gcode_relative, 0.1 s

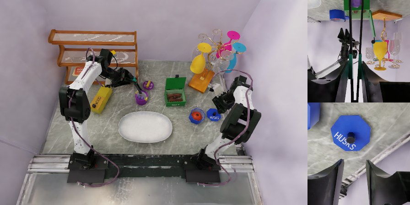R 299 -443 91, 20 14 -97, 68 -74 4, 37. L 403 83 207, 1 -74 -68, 100 0 2, 19. Camera -156 5 976, 48 -4 -87, 0 -100 5

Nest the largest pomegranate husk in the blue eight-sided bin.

T1 G91 G1 X0.1 Y0.4 Z0.1 A0.1 B0.1 C0.1 S36.5
T2 G91 G1 X-5.5 Y-4.7 Z-11.0 A-0.2 B0.8 C-0.7 S0.0
